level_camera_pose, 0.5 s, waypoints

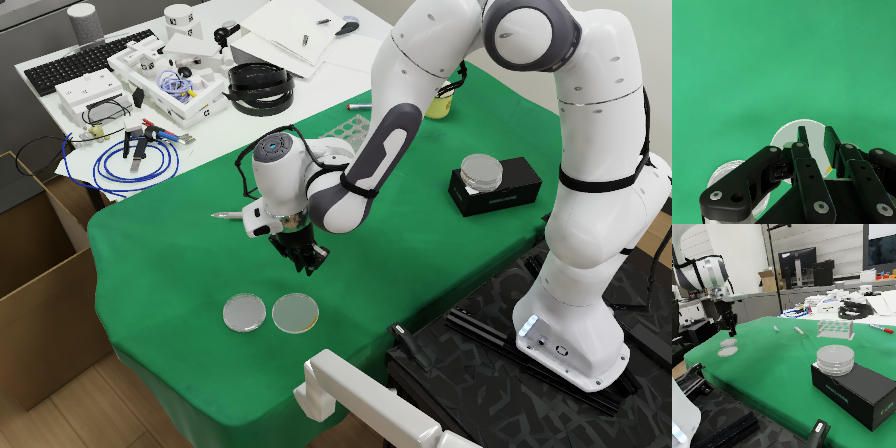R -52 955 754, 13 99 5, 86 -8 -50, 22. Camera 1053, 1 74 68, 100 -1 0
R487739438513599505586492450022

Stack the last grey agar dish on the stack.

R462749418500600500569500427022
